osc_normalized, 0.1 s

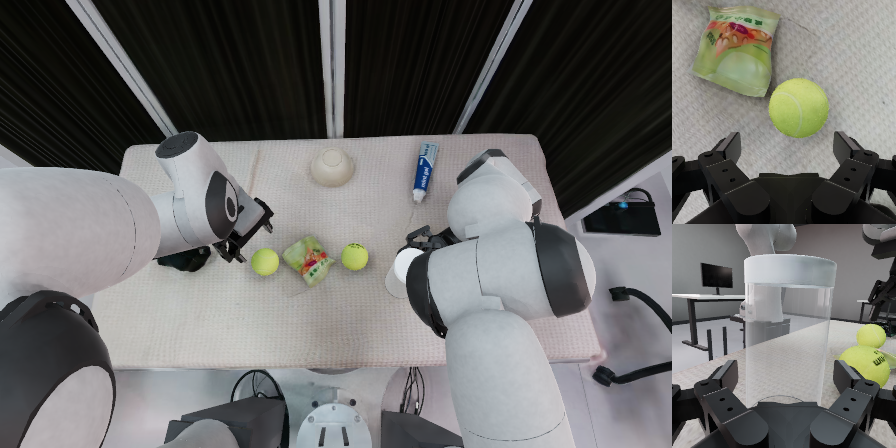R 413 -143 62, -63 78 -2, 77 63 5, 85. L 439 217 73, -13 -20 -97, -85 52 1, 82. Camera 181 11 858, 38 3 -92, 10 -100 1

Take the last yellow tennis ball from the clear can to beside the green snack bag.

[0.037, -0.041, 0.021, 0.000, 0.000, 0.000, -1.00, 0.004, 0.006, 0.052, -0.003, -0.002, 0.001, -1.00]
